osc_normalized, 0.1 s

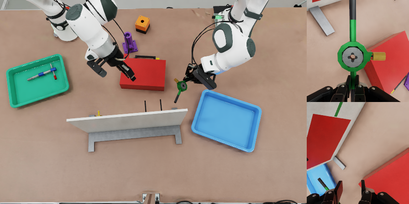R 445 -79 244, 23 42 -88, -66 -60 -46, 38. L 405 193 134, -4 -58 -82, -46 -72 53, 11. Camera 850 35 1043, -33 -1 -94, 0 100 -1

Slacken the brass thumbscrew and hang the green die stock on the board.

[-0.024, 0.029, -0.006, 0.030, 0.040, -0.034, 0.15, -0.031, -0.060, 0.002, -0.025, 0.033, 0.048, 1.00]
